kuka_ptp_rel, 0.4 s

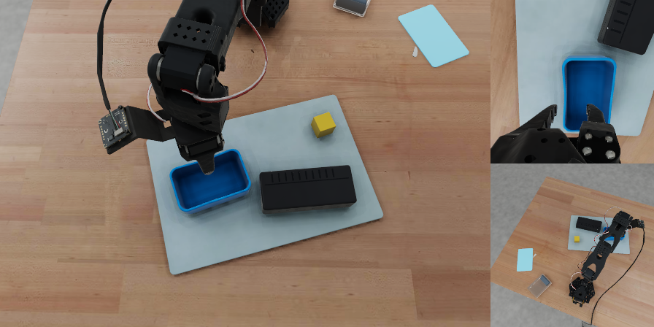R joints 14 40 -44 91 38, 266 -63 68, 6 -2 -100, 93 36 5, 29. Camera 413 -6 469, -33 -1 -94, -2 100 -1

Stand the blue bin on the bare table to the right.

PTP_REL {A1 -0.01, A2 -0.33, A3 2.66, A4 -2.12, A5 -0.02}
GRIP(29.0)
